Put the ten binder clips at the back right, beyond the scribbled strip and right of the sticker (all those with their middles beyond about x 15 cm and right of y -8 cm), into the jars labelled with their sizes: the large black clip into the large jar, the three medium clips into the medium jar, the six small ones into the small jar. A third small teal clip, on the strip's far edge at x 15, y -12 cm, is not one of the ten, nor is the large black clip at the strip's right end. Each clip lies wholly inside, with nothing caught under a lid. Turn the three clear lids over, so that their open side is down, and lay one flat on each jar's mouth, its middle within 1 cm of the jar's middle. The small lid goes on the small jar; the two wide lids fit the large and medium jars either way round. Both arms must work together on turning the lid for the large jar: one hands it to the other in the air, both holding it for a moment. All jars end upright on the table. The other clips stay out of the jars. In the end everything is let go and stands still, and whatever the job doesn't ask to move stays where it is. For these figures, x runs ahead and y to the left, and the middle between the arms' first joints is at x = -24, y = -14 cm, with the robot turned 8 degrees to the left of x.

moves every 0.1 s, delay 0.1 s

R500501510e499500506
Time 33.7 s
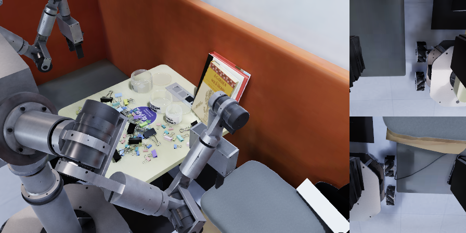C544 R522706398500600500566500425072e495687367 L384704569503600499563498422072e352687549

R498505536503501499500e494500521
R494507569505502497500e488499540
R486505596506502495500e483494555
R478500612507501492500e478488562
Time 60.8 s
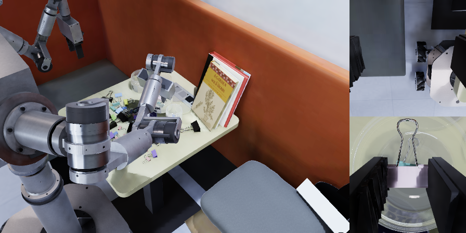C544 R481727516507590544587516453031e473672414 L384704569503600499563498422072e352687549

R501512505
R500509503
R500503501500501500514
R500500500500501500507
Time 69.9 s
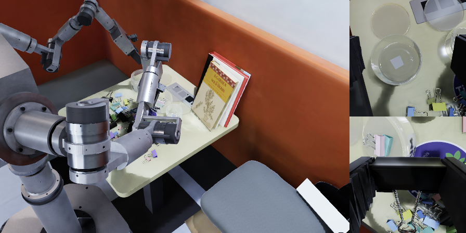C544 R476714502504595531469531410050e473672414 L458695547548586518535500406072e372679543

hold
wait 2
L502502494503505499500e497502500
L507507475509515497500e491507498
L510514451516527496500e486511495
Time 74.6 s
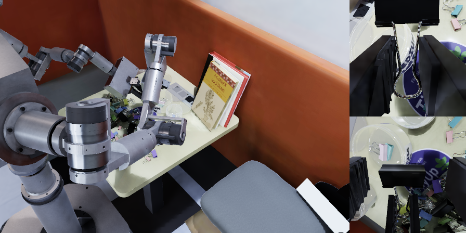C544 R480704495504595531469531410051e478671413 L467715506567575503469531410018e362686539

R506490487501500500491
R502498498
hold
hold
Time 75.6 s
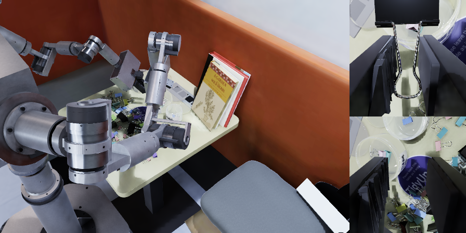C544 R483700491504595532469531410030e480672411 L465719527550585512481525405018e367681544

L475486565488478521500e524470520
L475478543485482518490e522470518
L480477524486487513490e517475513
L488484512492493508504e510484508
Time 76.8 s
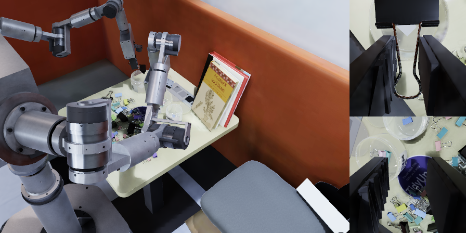C544 R483700491504595532469531410030e480672411 L452711553514599502510500400018e378666553

L502512499
L501513500500500500490
L501514500
L501514500500500500504
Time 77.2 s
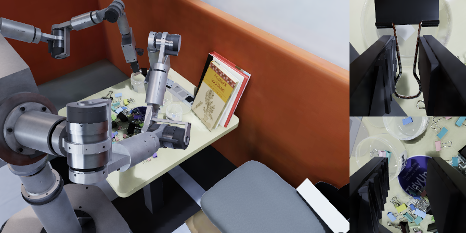C544 R483700491504595532469531410030e480672411 L453716552514599501510500401018e377668552

L501514500
L501513501500500500490
L501513501
L501513500500500500504
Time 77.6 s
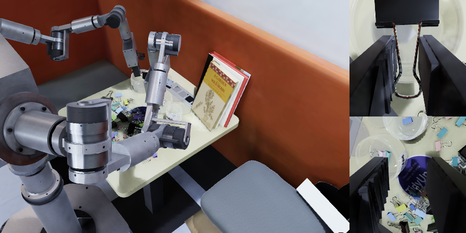C544 R483700491504595532469531410030e480672411 L454721553515599501510499401018e376669552

L501514500
L502514500500500501490
L501514500
L501513500500500500504
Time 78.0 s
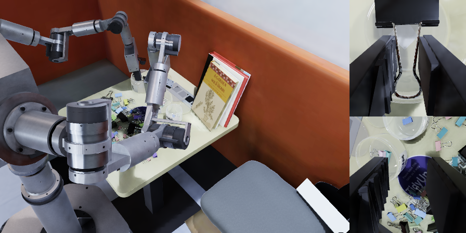C544 R483700491504595532469531410030e480672411 L455727553514599501510499401018e376671550

L501506500500500500514
L500502500500500500513
hold
hold
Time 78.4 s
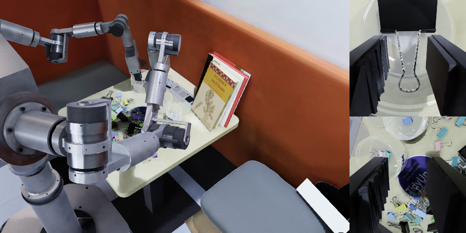C544 R483700491504595532469531410030e480672411 L455730553514599501510499401031e376671550

hold
hold
L497477499
L493455499
L497458500
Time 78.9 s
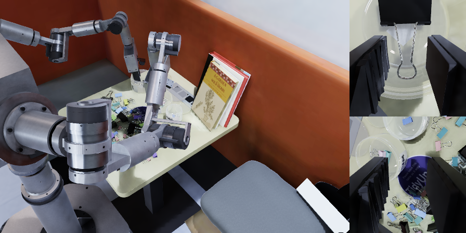C544 R483700491504595532469531410030e480672411 L453724552513599501510500400031e376670550

L502467500
L502483500
L502496500
hold
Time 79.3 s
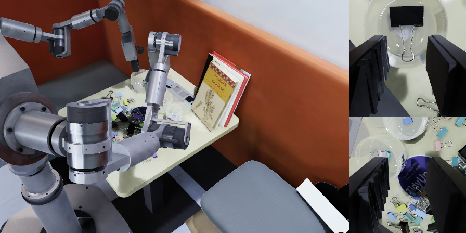C544 R483700491504595532469531410030e480672411 L454713552514599501509500400031e378666553

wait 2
R505510494497499500500e501501498
R518533479490497499500e505507491
R529556461483494499500e509512483
R532566448480493501500e511514478
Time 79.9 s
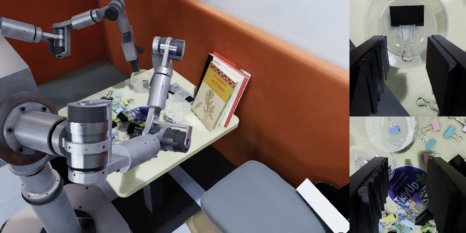C544 R487709485503597522473522406030e481674409 L454713552514599501509500400031e378666553

R527559447482494502500e509514478
R517539463488496502500e506509485
R506515485495499501500e503503495
R501502497
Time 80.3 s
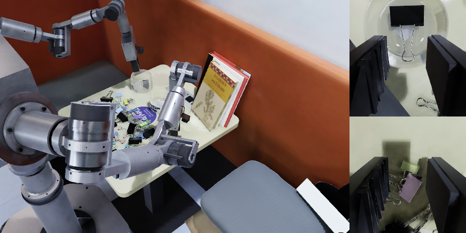C544 R497730467500600500480500402030e485679401 L454713552514599501509500400031e378666553

hold
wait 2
R500505499500506500500
R499509498500512500500
R499510496500514500500
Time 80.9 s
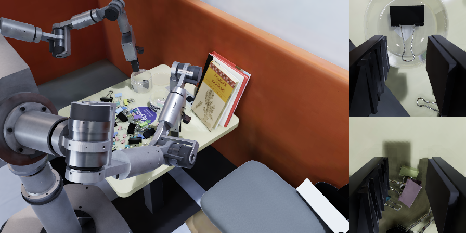C544 R498731466501600500477500403030e485679401 L454713552514599501509500400031e378666553

R499510496500514501500
R499512498500507501500
R500514500
R500510499
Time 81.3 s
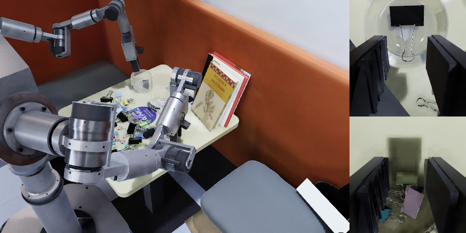C544 R498736466500600500460501408030e483681399 L454713552514599501509500400031e378666553

R500505499
R500503500
R500502500500500500481
R500500500500500500481
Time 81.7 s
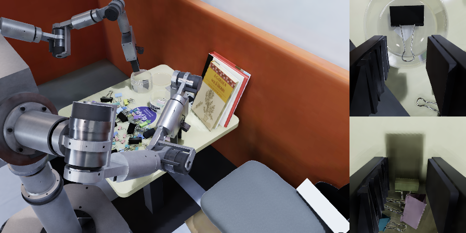C544 R498738465500600500460500408024e482682399 L454713552514599501509500400031e378666553

R500500500500500500494
R500500500500500500494
R500500500500500500494
R506499499500500500504
R512498498
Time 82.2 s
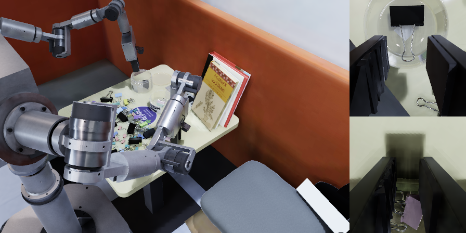C544 R498738465500600501460500408018e482682399 L454713552514599501509500400031e378666553

R513498498
R507481499
R501464500
R501459502
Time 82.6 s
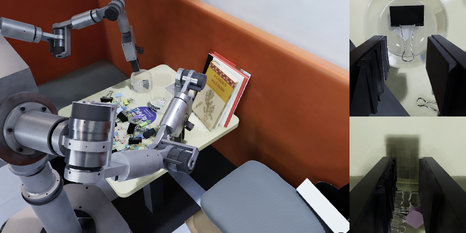C544 R501733464500600499461499408018e485680399 L454713552514599501509500400031e378666553

R501460502
R501477501
R501495502
hold
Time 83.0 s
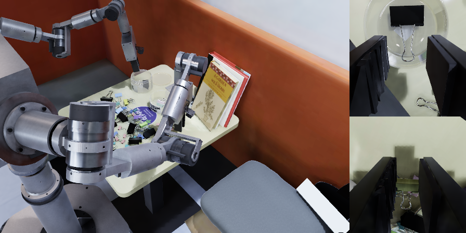C544 R501720465500600500461500408018e487676403 L454713552514599501509500400031e378666553

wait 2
R500500510502498499500e497498504
R499500535506491498500e490493514
R496500558510483496500e482487525
R491499567512479494500e477484527
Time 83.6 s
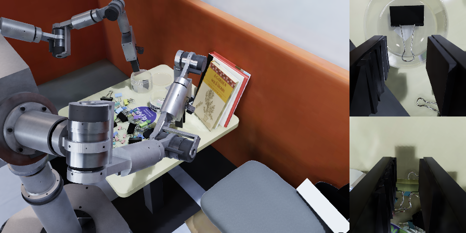C544 R502721471502600504466505406018e486675405 L454713552514599501509500400031e378666553

R487499558509480494500e478485524
R489499537505487496500e485489516
R494499514502495499500e494496506
R498500502
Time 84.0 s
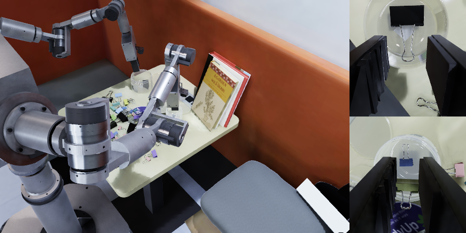C544 R497720495506598520494520402018e477669415 L454713552514599501509500400031e378666553

hold
hold
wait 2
R500504501
R501507501
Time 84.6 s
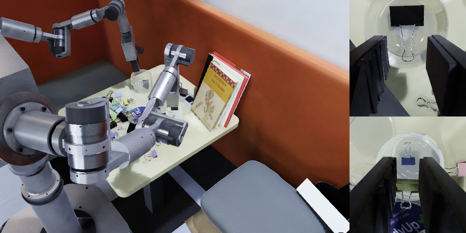C544 R497721496506598520495521402018e477669415 L454713552514599501509500400031e378666553

R500510501
R500513502
R500512502
R500512502
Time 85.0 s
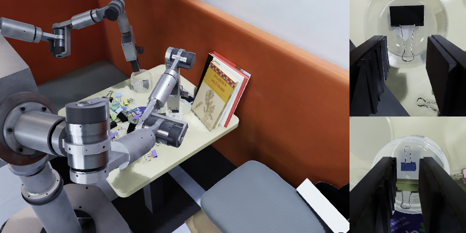C544 R498725497506598520494521402018e476669415 L454713552514599501509500400031e378666553

R500513503
R499513502
R499513502
R500511502
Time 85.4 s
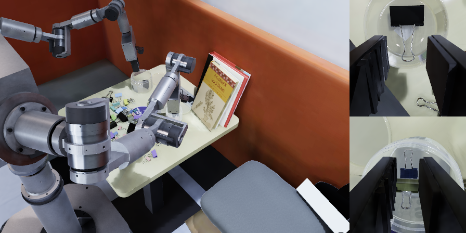C544 R498730498506598520494521402018e476669415 L454713552514599501509500400031e378666553

R499505500500500499514
hold
R500500500500500500494e506499499
R501500500500500500490e506499499
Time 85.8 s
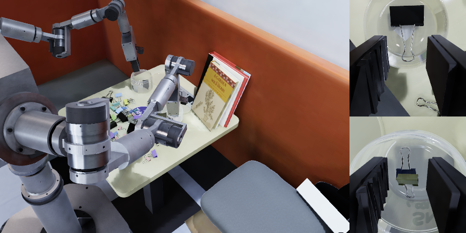C544 R497733498507598520495521402031e476670415 L454713552514599501509500400031e378666553

hold
hold
hold
hold
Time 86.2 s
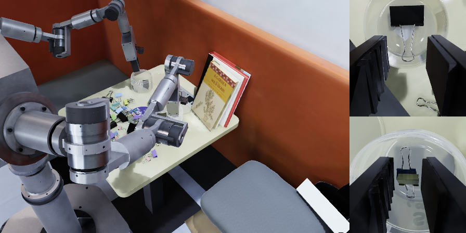C544 R497733498507598520495521402022e477669415 L454713552514599501509500400031e378666553

R498476495
R497452491
R499463496501500500492
R500479500501500500492
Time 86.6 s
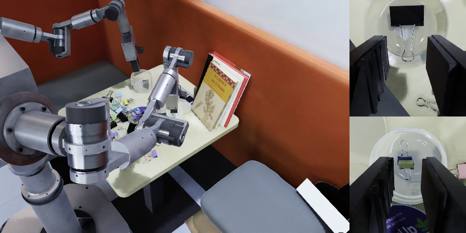C544 R496721496507598520496520402020e477669415 L454713552514599501509500400031e378666553

R500491500
hold
hold
hold
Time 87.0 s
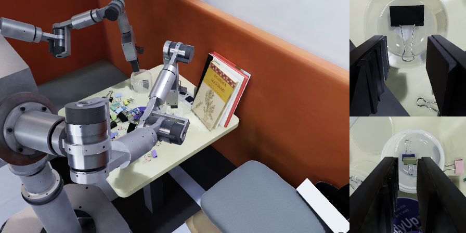C544 R496718496507598520496520402015e478668415 L454713552514599501509500400031e378666553

R499500500499499500500e500499501
R498501499499496499500e500499501
R497502498499492499500e499501499
R495503496497488499500e499500500
R493504495497485498500e499500500
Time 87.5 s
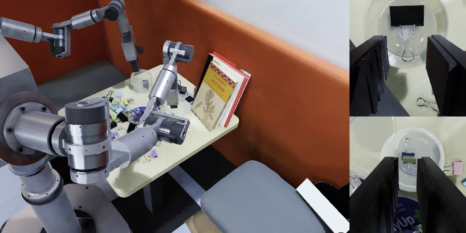C544 R496718495506598519504519402015e478668415 L454713552514599501509500400031e378666553

R492505494497482497500e498502499
R491505494496479497500e498501500
R490505494495477498500e498500501
R490505493495476498500e497501500
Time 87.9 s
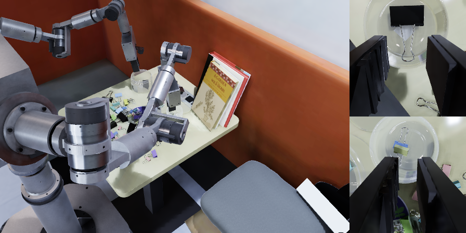C544 R492720493505599516533513407015e477669415 L454713552514599501509500400031e378666553

R490505492496475498500e497503499
R489506492496474498500e497503499
R489506491496473498500e498502499
R489505491496473499500e498502499
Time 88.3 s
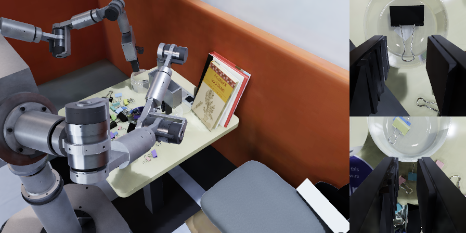C544 R488722489503599511568506427015e476669415 L454713552514599501509500400031e378666553

R490506491496475499500e497501500
R490505492496476499500e497501500
R491504492496477499500e498500501
R492504493497478500500e498501500
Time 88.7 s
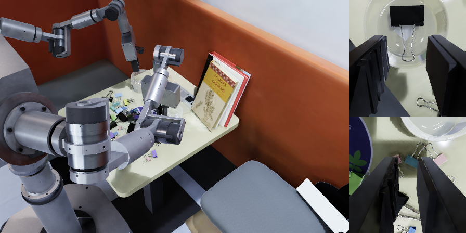C544 R483724485501600505591501458015e475670415 L454713552514599501509500400031e378666553

R493504494497481500500e498501500
R493503494497484500500e498500500
R495502495498487500500e499500500
R497502497499491500500e499501500
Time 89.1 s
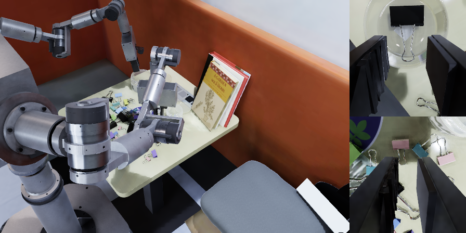C544 R480726483500600502599500485015e474671415 L454713552514599501509500400031e378666553

R498501498499494500500e499500501
Re500499501
hold
hold
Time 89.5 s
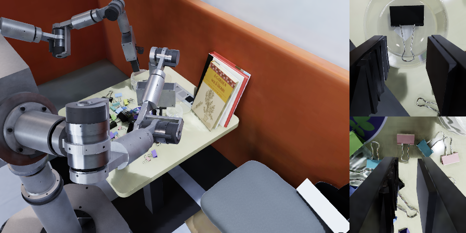C544 R479726482500600501600500492015e474671414 L454713552514599501509500400031e378666553

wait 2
R499506500500505500500
R498512500500509500500
R498508500500506501500
R497508500500506501500
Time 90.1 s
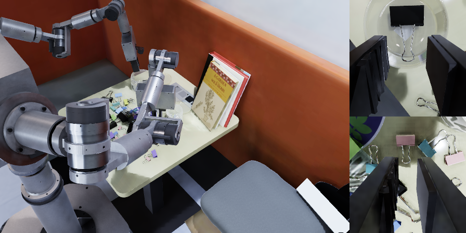C544 R479729482500600500599500485015e473672414 L454713552514599501509500400031e378666553

R497512500500509500500
R498508499499506500500
R499508500
R500513500
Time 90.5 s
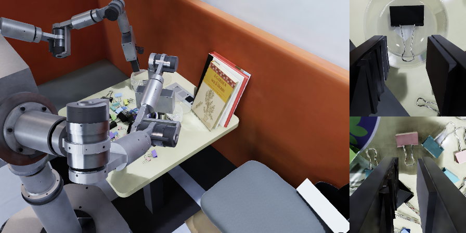C544 R478733482500600500597500476015e472673413 L454713552514599501509500400031e378666553

R500514499e505503496
R500513499e505502497
R500508500
R500504499
